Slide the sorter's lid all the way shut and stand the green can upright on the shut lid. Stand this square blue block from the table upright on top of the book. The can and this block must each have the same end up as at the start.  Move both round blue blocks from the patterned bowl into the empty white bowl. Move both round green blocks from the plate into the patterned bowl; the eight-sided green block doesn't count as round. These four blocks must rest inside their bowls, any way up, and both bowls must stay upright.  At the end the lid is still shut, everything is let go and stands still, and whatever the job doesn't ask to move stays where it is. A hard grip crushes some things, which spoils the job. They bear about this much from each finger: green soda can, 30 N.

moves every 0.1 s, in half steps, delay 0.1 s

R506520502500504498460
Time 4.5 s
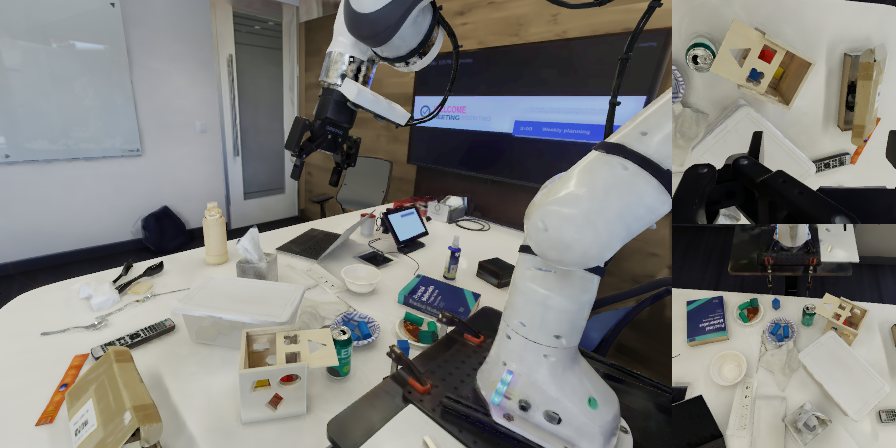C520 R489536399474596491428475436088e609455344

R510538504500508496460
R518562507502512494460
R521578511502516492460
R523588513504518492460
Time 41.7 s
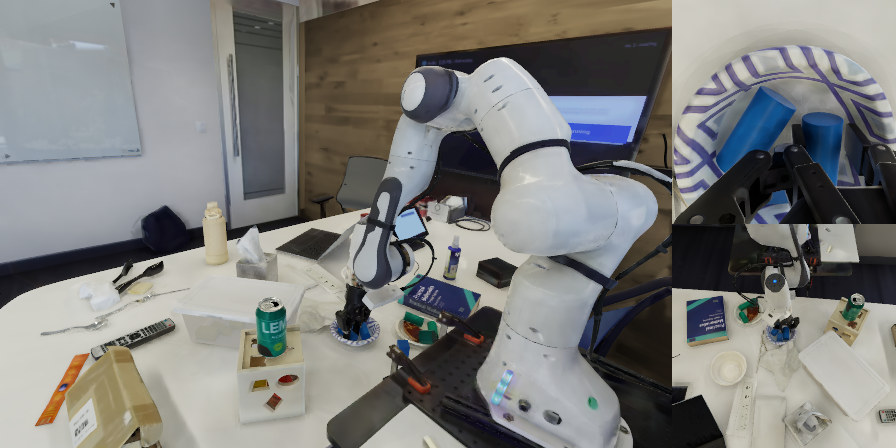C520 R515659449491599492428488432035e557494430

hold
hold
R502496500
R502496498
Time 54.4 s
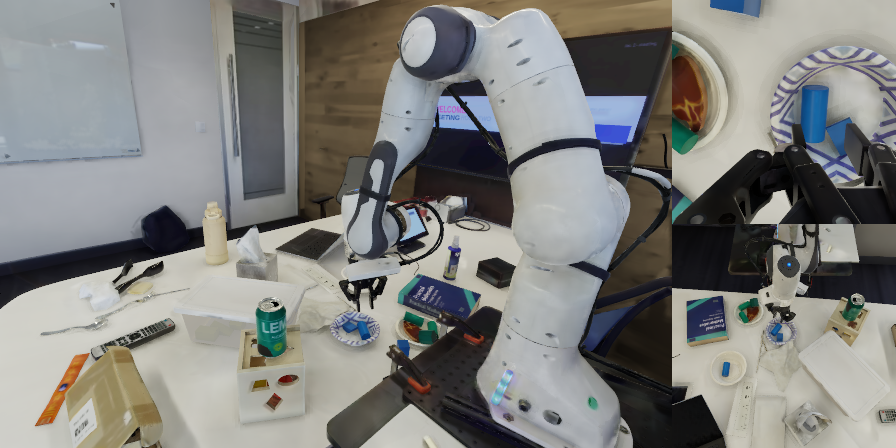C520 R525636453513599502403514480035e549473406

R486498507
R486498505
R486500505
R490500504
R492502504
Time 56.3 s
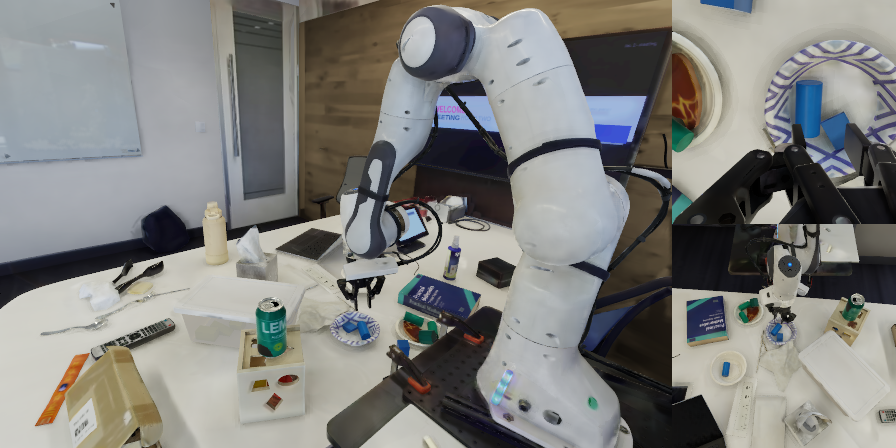C520 R524636454512599503402513482035e549473406

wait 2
R500516500500500496500
R500534498502500492500
R502556498503500486500
R502574500503500480500
R504582502505498480500
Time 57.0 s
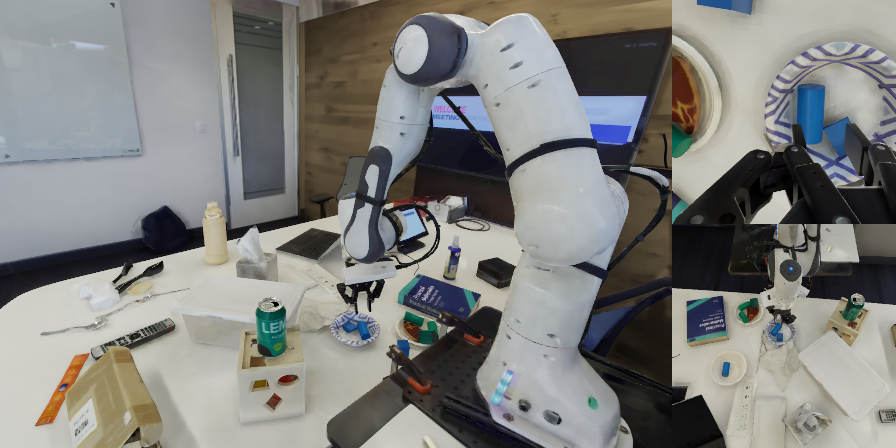C520 R524640454515599503403515482035e546476407

R506580506505498484500
R510566510505498488500
R511554514504498492500
R509542516504498496500
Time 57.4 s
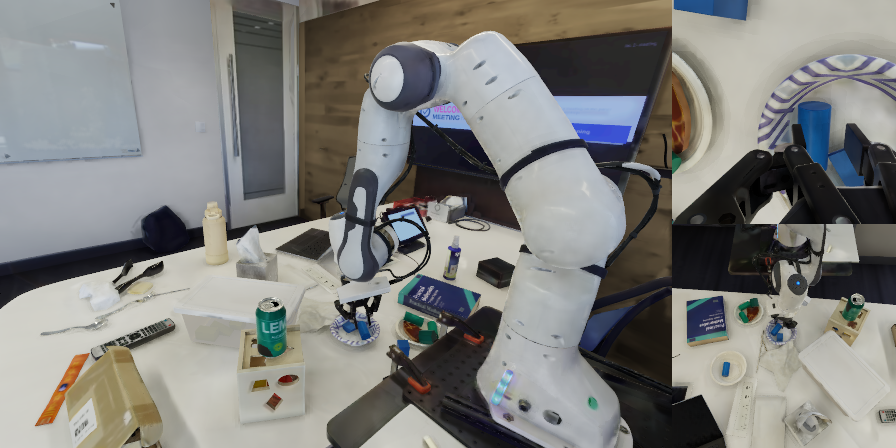C520 R525652452523597503404523482035e536486409

R507532516
R505526514
R505522512
R502522510
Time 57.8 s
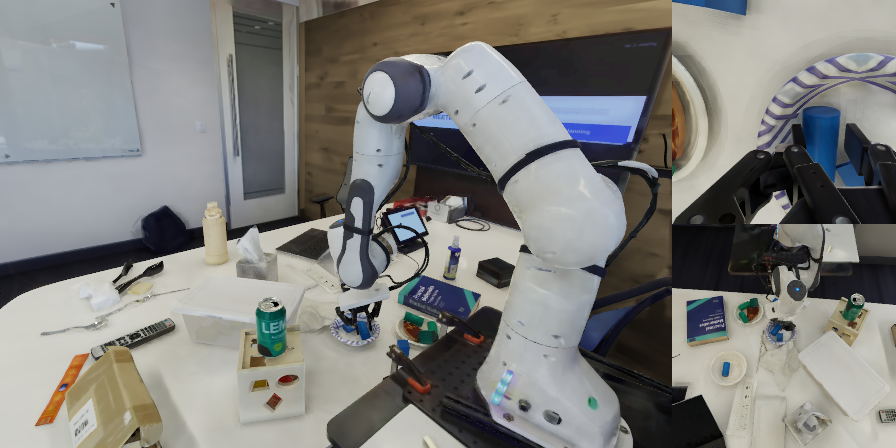C520 R526656453525597503405525482035e534490410

R504522510
R504522510
R502518510
R500512508
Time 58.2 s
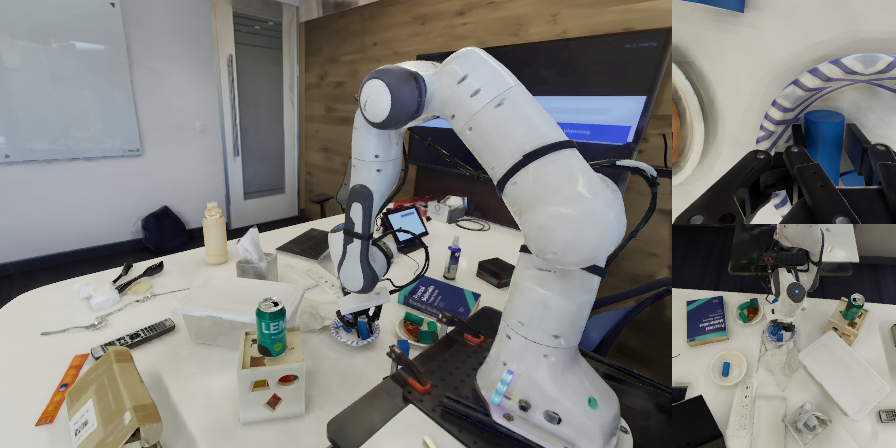C520 R527659453525597503405525482035e533492411

R498506508
R498502508
R498500508
R500500508
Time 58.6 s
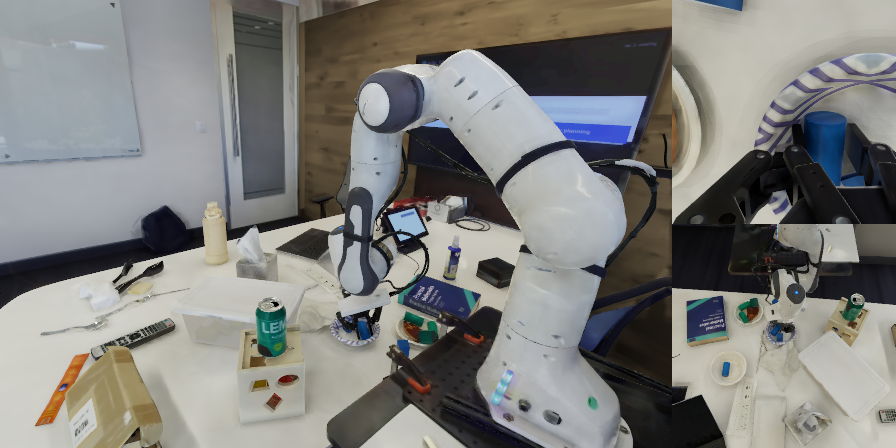C520 R527660454525597503405525482035e533493412

R500500506
hold
hold
hold
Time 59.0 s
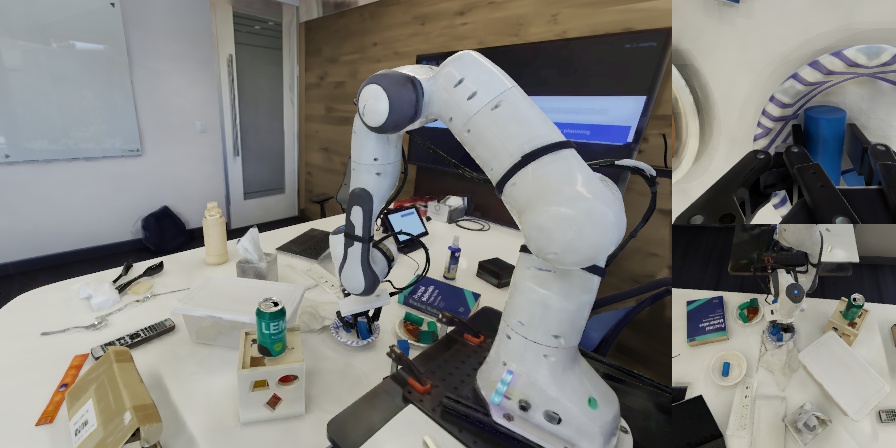C520 R527660455524597504405524482035e533494412

hold
hold
R502498498
hold
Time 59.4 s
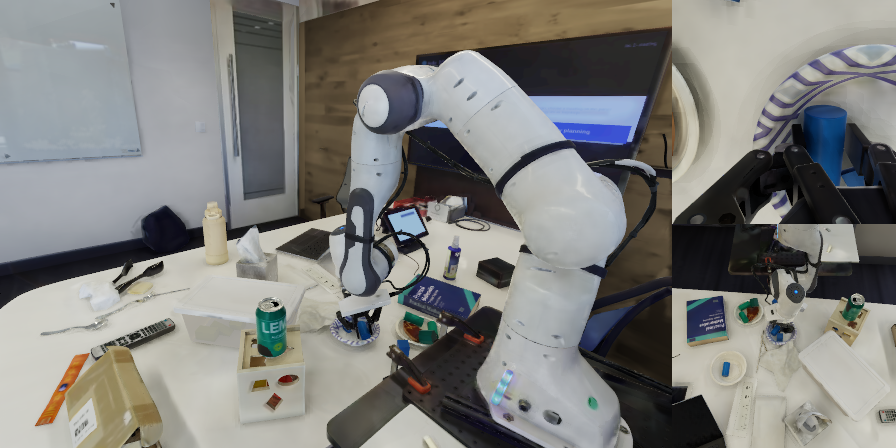C520 R527660455524597505405524482035e533494412

hold
R502498496
R502498496500500500465
R502498496500500500465
R500498498500500500469
R500498498500500500471
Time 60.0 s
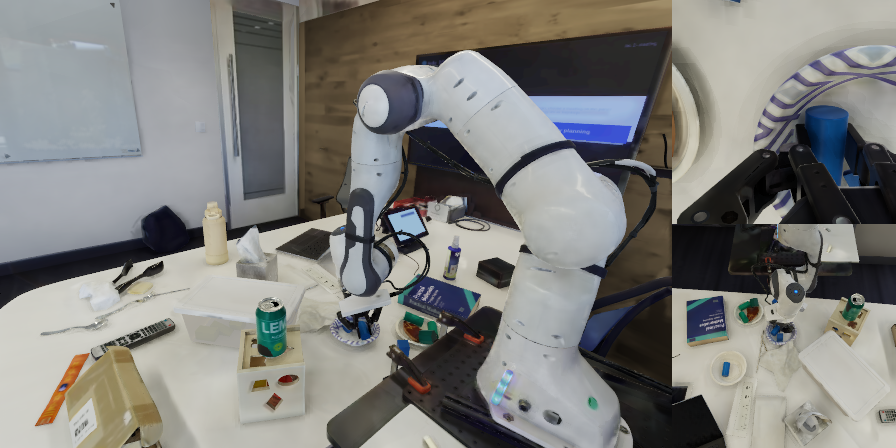C520 R527660455524597505405524482029e533493412

R500498498500500500471
R500498498500500500471
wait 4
R500478498
R500458498
R499434512500498502490
R499416524498494502490
R502418546496488502490
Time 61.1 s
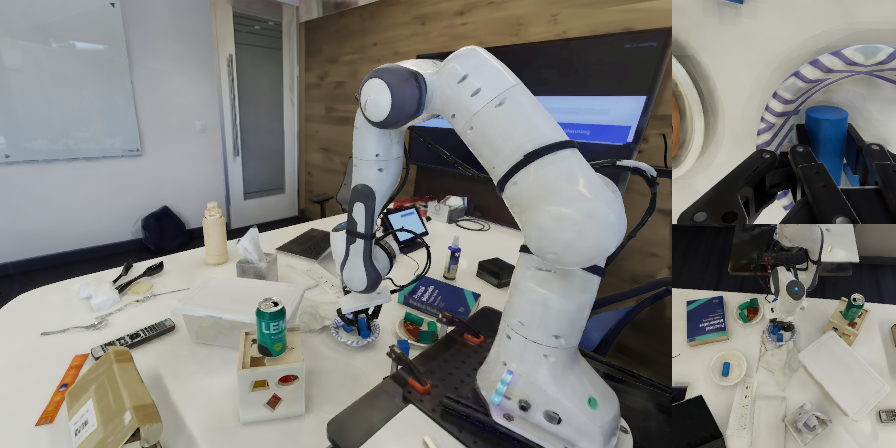C520 R526656455522597506404523482029e534491411

R505424562494484504490
R507440578492484504490
R508452586490484504490
R502464592490482504490
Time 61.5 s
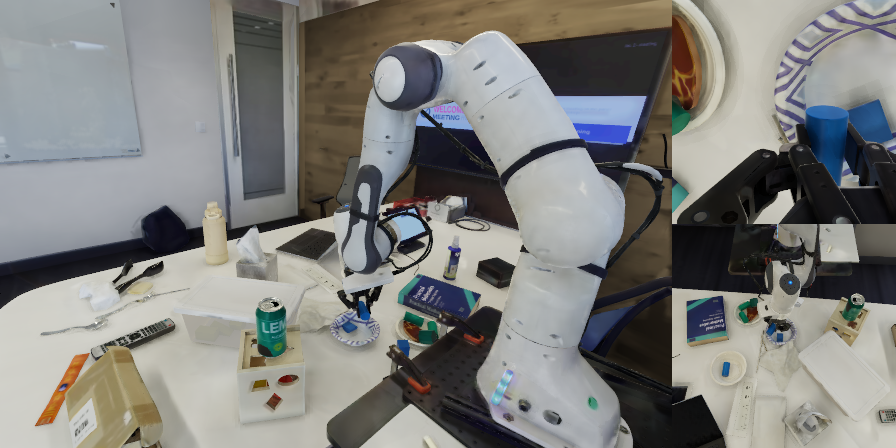C520 R526646464520598507405521478029e540484411

R496470596490482506490
R492476598490480506490
R490480601490482506490
R490484601490482506490
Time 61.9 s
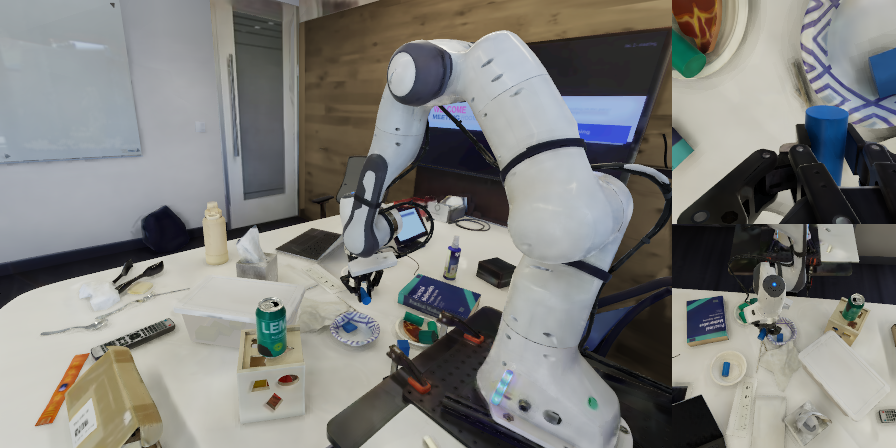C520 R527641478515599507406517469029e549483417

R489488603490482506490
R487494603490482506490
R487500603490482508490
R485506605490484508490
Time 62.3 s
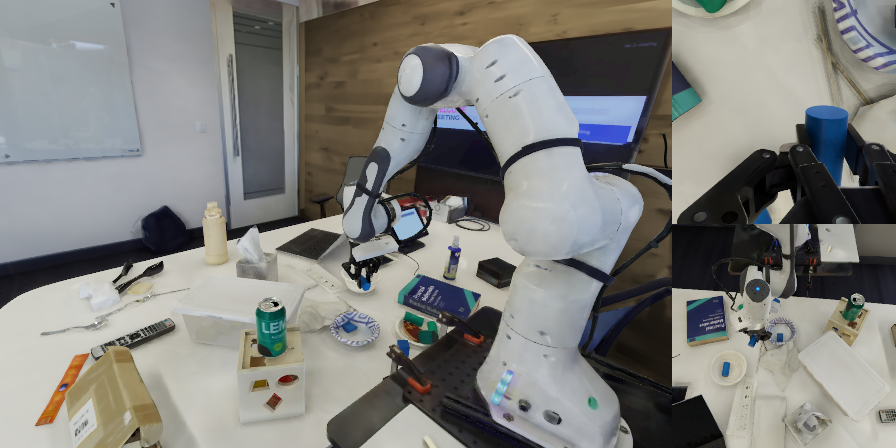C520 R527637490513599507408515463029e554484421

R485510605488484511490
R483512607488484511490
R483514607488484511490
R483520609488484511490
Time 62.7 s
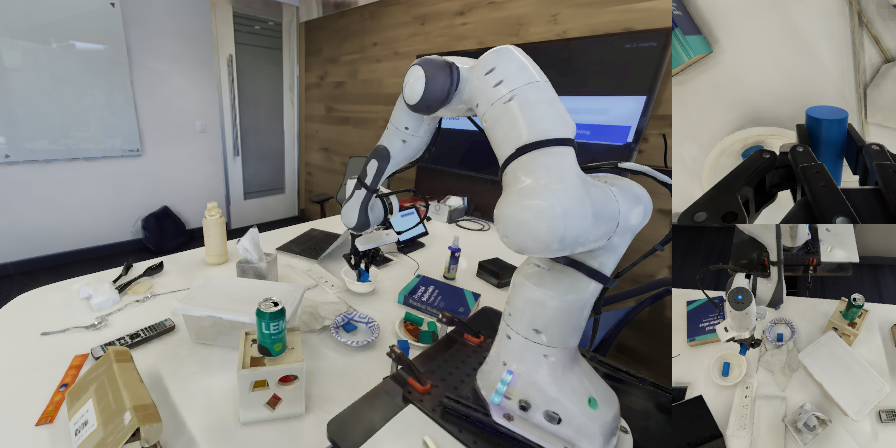C520 R527636503510599506411512456029e558488426

R481524607489484513490
R480542599489484513490
R482560589489484513490
R483578563491484512490
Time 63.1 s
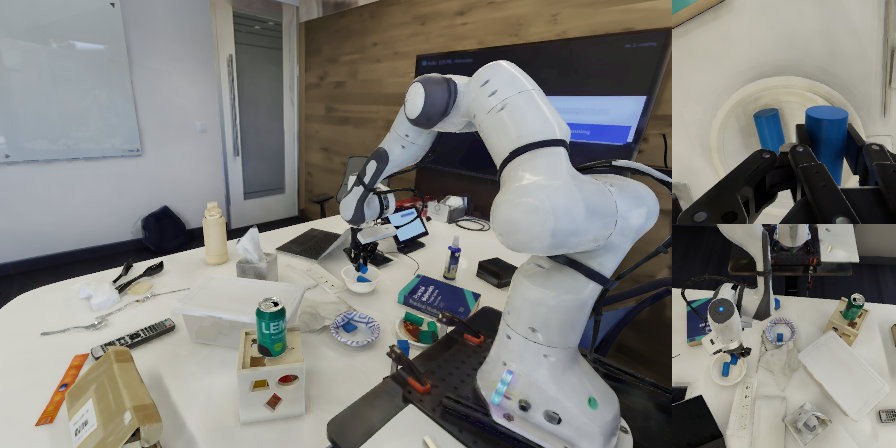C520 R526637516507600505414509449029e561496432

R484584543491486512490
R483580525491488512490
R483556521493492512490
R485544521495496512490
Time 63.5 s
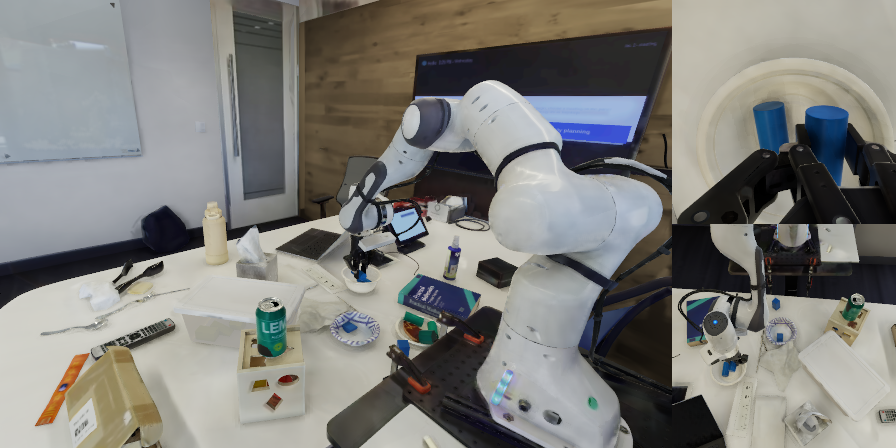C520 R526649520505600502418505443029e561507437

R485534523496496510490
R487532521496498510490
R487532519496498510490
R487532519496498510490
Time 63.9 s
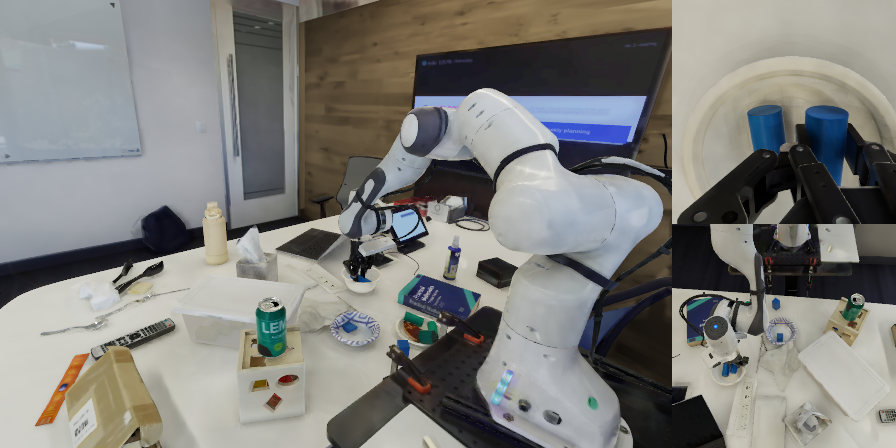C520 R526652521505600502418505442029e561511438

R489524519496498510490
R489524519496498510490
R489524519496498510490
R489526519496498510490
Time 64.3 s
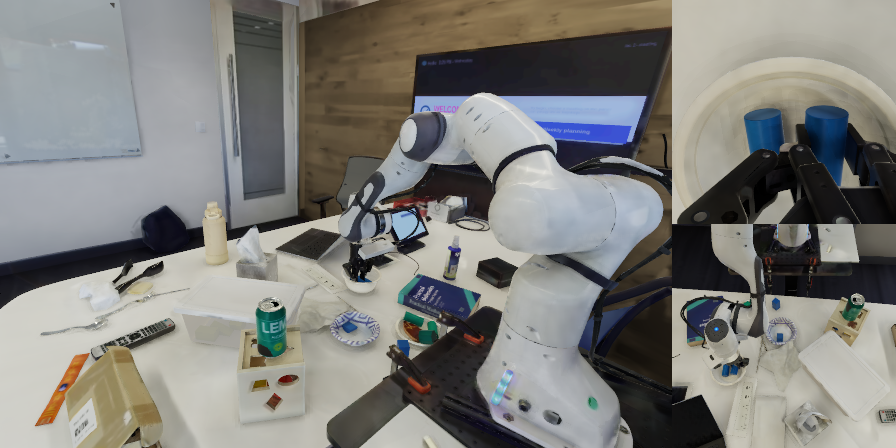C520 R526655521505600501419504442029e561514439

R489522517498500510490
R489516517498500510490
R489512517498500510490
R489508517498500510490
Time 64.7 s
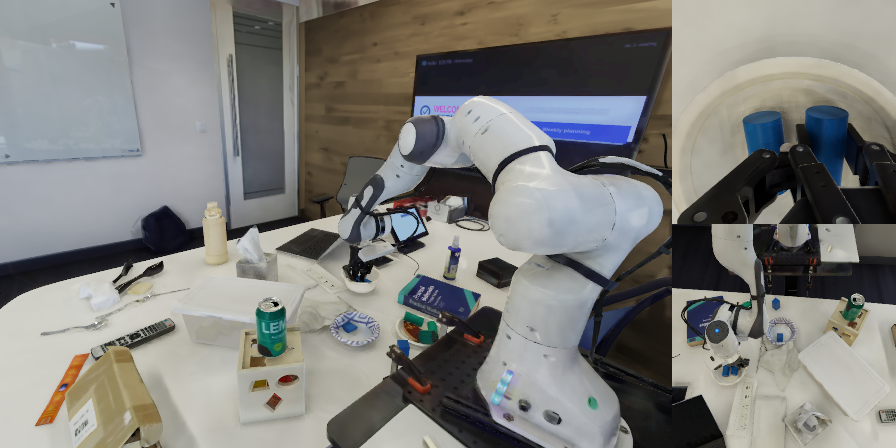C520 R525657521504600501419504442029e561515439

R489508517498500510490
R489508517498500510490
R493508514498498508490
R497508512498498506490
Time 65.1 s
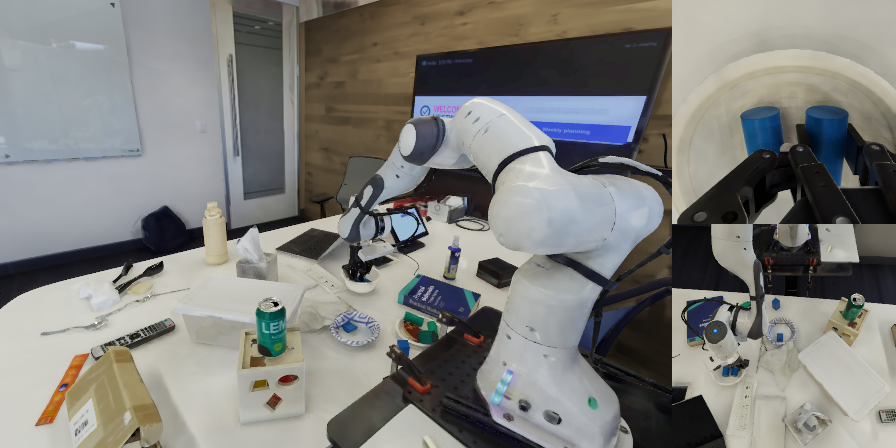C520 R525657522502600501418502442029e562516440

R498506506
hold
hold
R498496496
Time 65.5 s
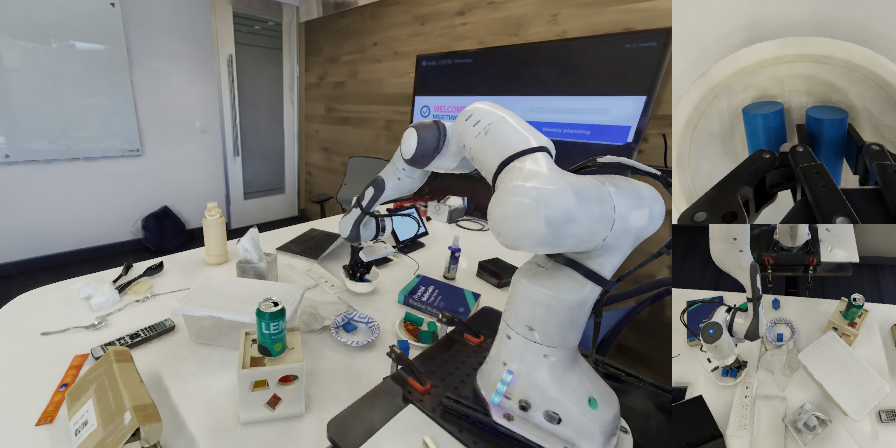C520 R524658523499600501419500442029e563518440

R500496496
R502496496
R502496496
R502496496
R502496496
R502496496
R502496496
R502496496
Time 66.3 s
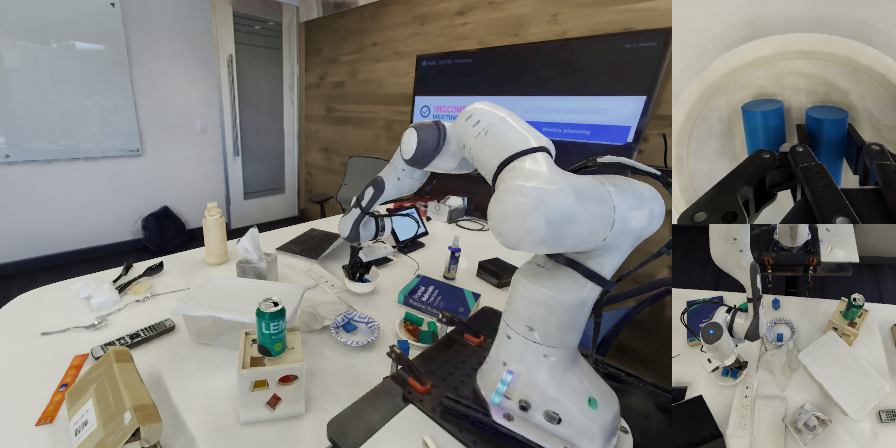C520 R524658523499600500419500442029e563518440

R502496498
R502496498
R502496500
R504498500
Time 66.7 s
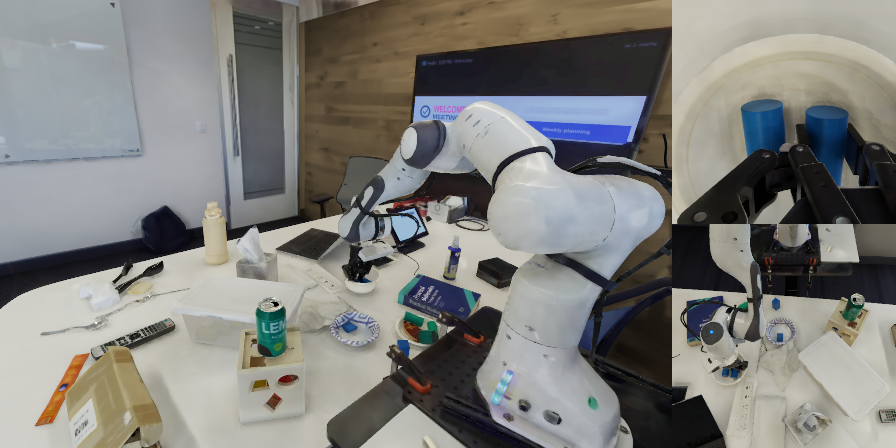C520 R524658523499600500419500441029e563518440

hold
R504500500
R504500498
R504500498500500498514
R504500498500500500506
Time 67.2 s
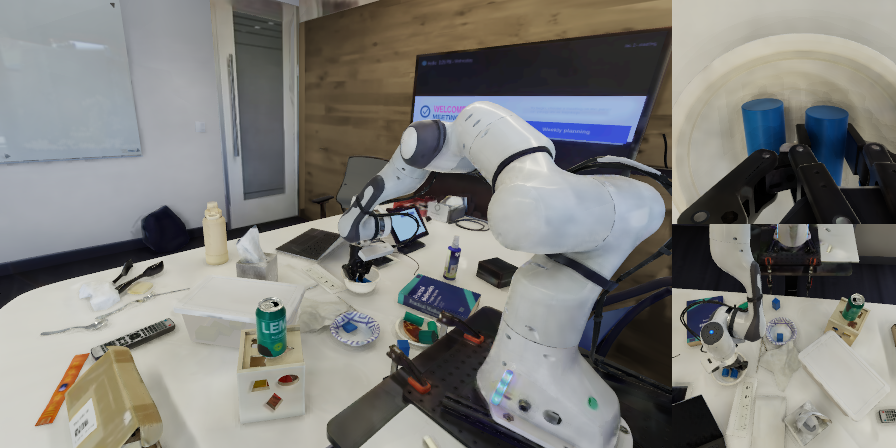C520 R524658523500600500419500441029e563518440

R502500498500500500506
hold
hold
hold
